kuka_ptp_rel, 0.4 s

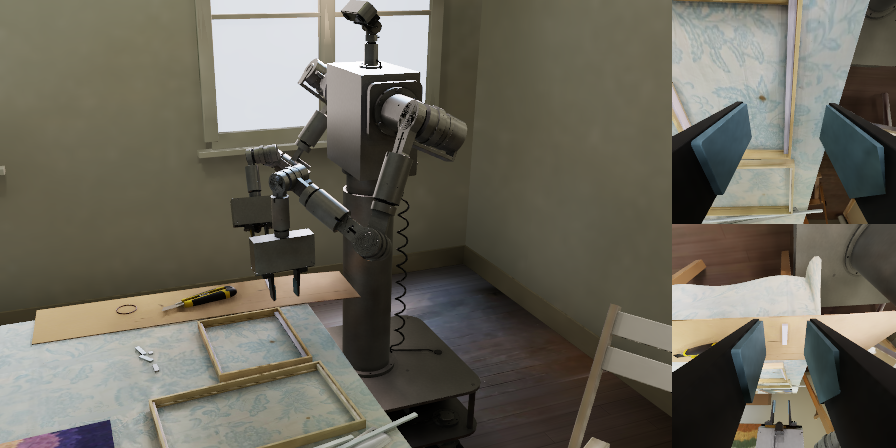R joints 127 -91 29 89 43 -79 -20, 340 -58 91, 4 51 -86, -100 7 0, 30. L joints -115 -76 134 -112 -31 119 34, 379 346 125, -2 1 -100, -100 -3 2, 52. Torso joints 43. Base. Camera 779 1834 864, -32 -88 -34, -94 34 0

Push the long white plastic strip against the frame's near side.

R: GRIP(29.8)
L: PTP_REL {A1 -4.13, A2 -1.76, A3 -0.70, A4 -0.18, A5 -2.50, A6 3.63, A7 -1.39}
L: GRIP(51.2)
